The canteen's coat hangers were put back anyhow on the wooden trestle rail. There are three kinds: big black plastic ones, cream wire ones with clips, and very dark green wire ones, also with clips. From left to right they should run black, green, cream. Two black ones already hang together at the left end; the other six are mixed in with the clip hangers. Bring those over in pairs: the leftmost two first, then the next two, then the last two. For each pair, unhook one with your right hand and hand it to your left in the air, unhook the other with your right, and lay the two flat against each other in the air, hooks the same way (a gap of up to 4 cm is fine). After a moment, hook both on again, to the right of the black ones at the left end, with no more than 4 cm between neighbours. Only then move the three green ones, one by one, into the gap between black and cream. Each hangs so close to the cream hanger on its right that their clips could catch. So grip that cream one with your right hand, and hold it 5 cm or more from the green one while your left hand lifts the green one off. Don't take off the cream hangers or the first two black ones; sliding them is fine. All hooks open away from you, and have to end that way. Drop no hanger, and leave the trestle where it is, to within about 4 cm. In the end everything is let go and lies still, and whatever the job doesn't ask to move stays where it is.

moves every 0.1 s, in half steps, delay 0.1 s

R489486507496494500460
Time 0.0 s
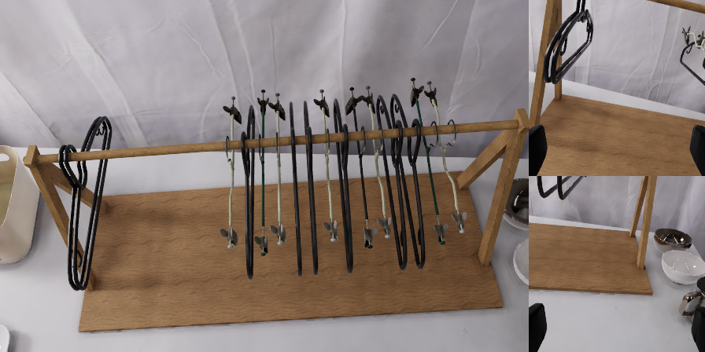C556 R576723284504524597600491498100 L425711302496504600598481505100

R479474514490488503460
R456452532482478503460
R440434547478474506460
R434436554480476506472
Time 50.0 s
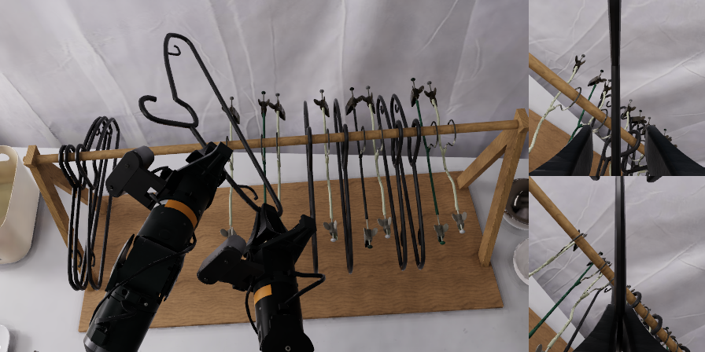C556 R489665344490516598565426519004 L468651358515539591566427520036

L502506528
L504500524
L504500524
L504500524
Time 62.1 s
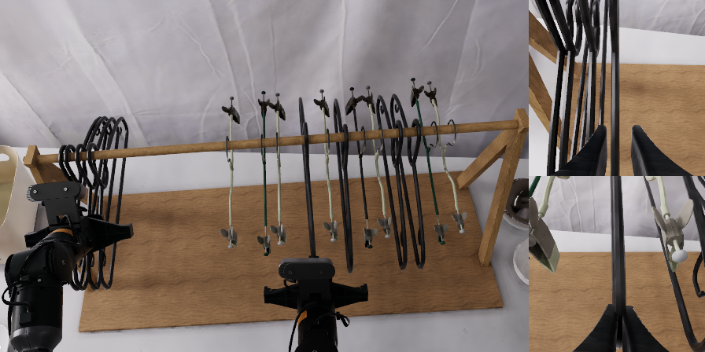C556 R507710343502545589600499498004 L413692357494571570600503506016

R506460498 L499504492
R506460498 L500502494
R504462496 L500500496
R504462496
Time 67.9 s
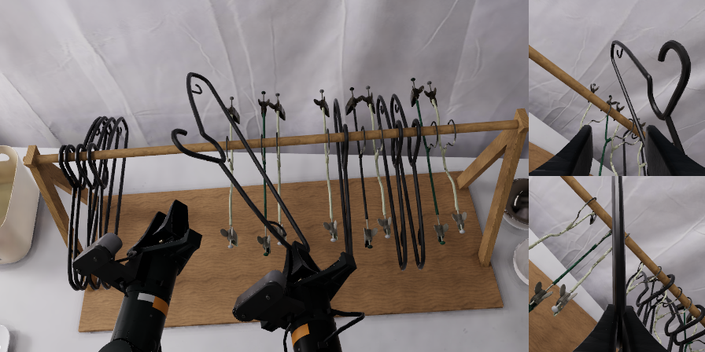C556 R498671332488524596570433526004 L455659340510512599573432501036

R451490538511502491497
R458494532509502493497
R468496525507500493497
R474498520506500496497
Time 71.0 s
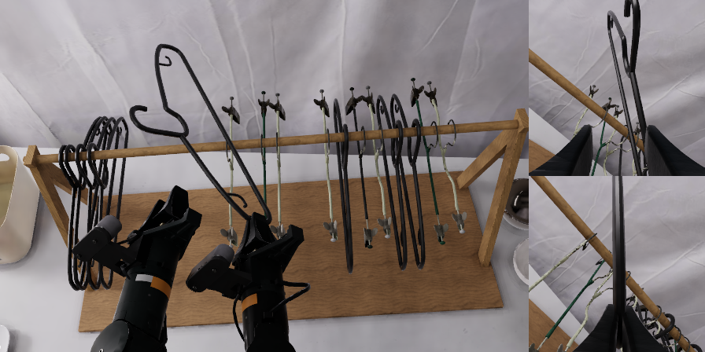C556 R485668342491517598565427518004 L456654344507518598569428508036

L514496529469502493500
L524500528471506492500
L537506535473512494500
L542508543475516494500
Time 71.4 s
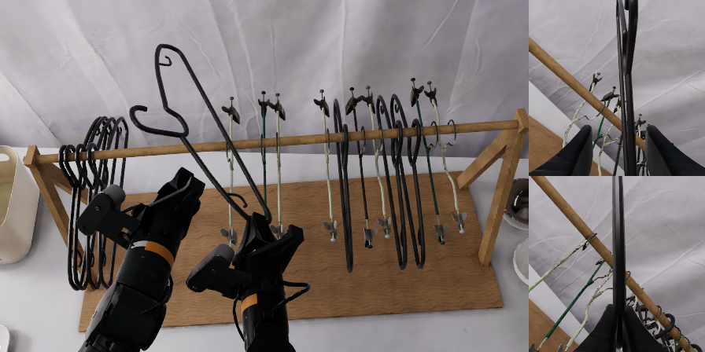C556 R485668342491517598565427518004 L459652349509532594566427518036

L531510534484512497500
L519516533490508499500
L507516534
L503514536
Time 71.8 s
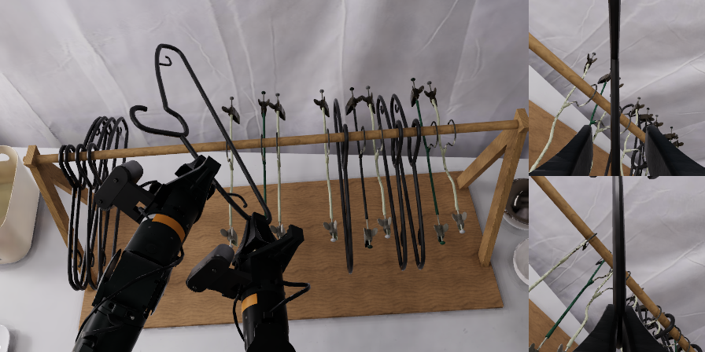C556 R485668342491517598565427518004 L464655356516540590566428521036

L503510534
L502504526
L502500522
L502500520
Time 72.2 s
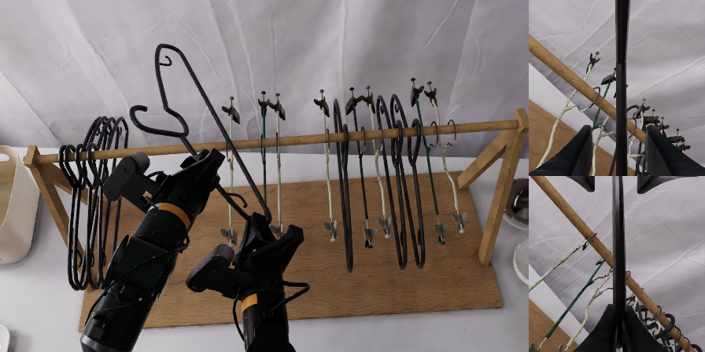C556 R485668342491517598565427518004 L465657359516541590566428521036

L502500520
L502500520
L502500520
L501498516
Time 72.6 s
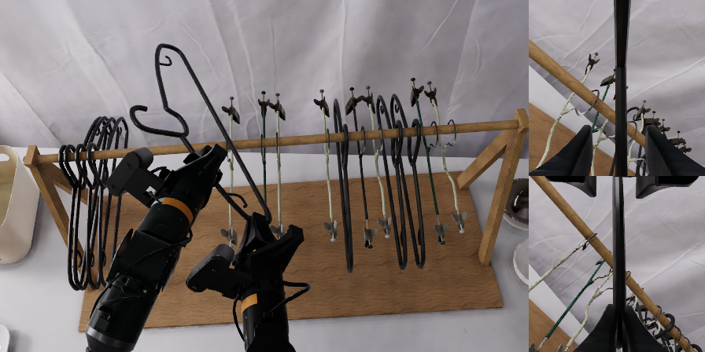C556 R485668342491517598565427518004 L466658362516541590566428521036

L499496510502500498482
L499494506502500498482
L498492504502500498490
L498492504
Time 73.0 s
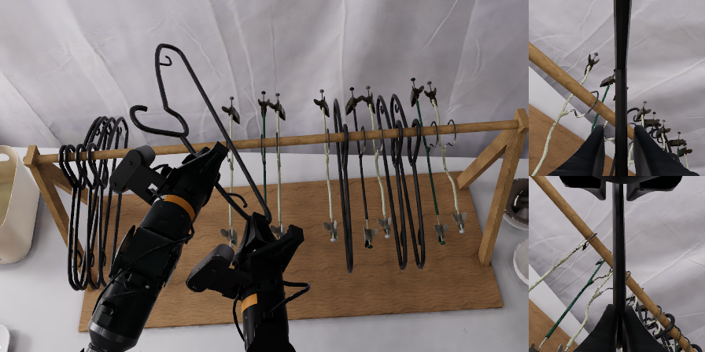C556 R485668342491517598565427518004 L466659363516541590566428521019

L498494504
L498496504
L500498502500500500482
L500498502500500500482
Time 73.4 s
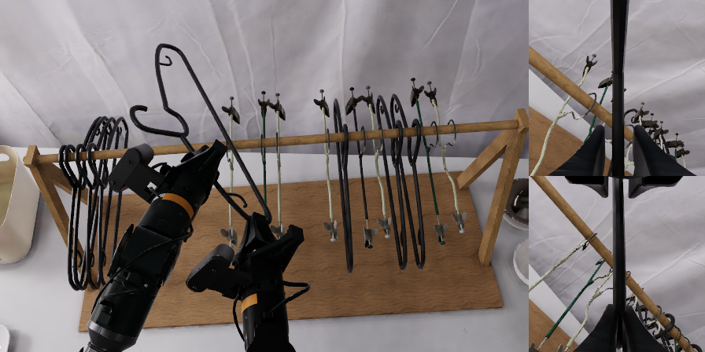C556 R485668342491517598565427518004 L466658364516540590565427521013

L500500500500500500494
hold
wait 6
R500502500502500500523
R500502500502500500523
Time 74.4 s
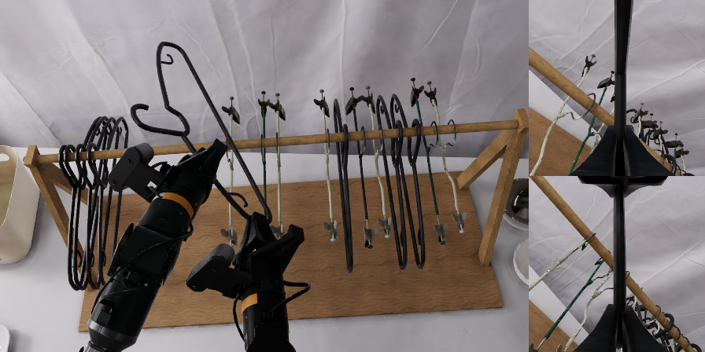C556 R486668342492517598566427518009 L466658364516540590565427521003

R500502500500498500516
hold
hold
hold
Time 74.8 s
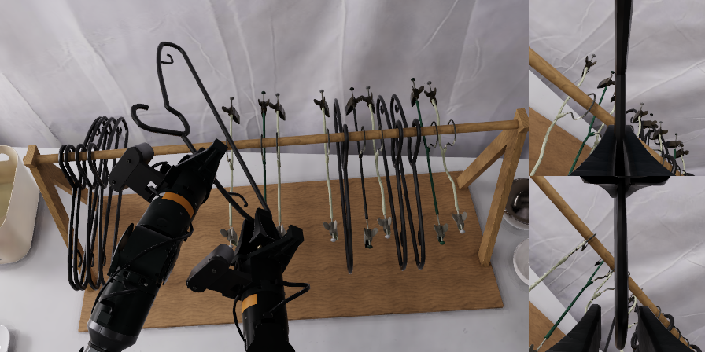C556 R485669342491516598565426518025 L466658364516540590565427521003

hold
R504494478
R506490457
R515494445
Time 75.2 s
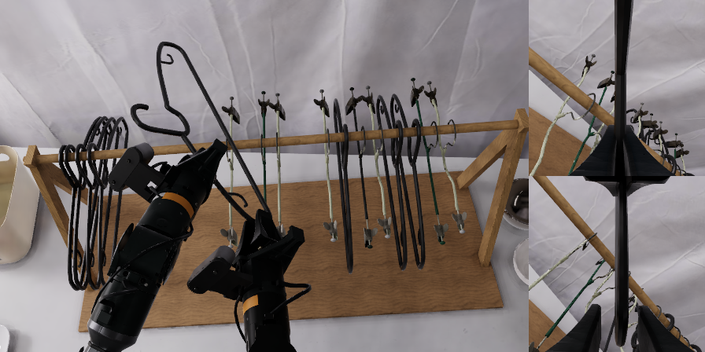C556 R486668340490517598565426519025 L466658364516540590565427521003

R521496438500502504500
R538514477497506508500
R553530514495506514500
R553536534493506517500
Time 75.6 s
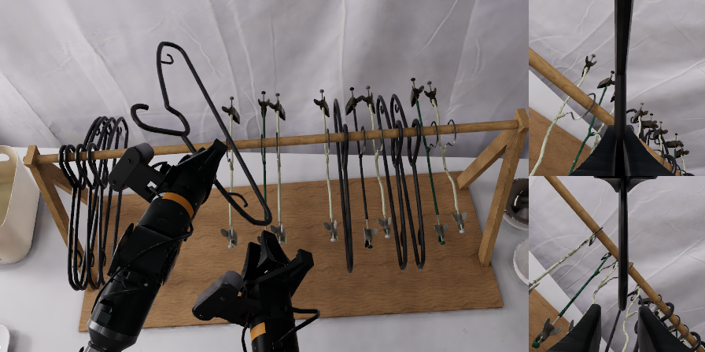C556 R489669333489518598567428520025 L466658364516540590565427521003

R557544531490508523500
R558548521489510531500
R543538510490508527500
R543540504490510529500
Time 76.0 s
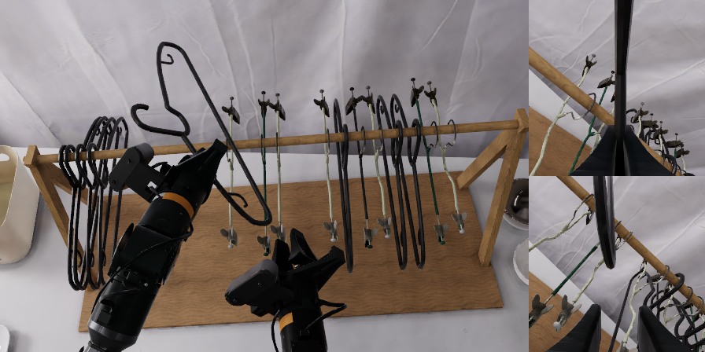C556 R498677338492523597576438521025 L466658364516540590565427521003

R546546500489512533500
R554554496485516539500
R556556493485518541500
R553556488485520541500
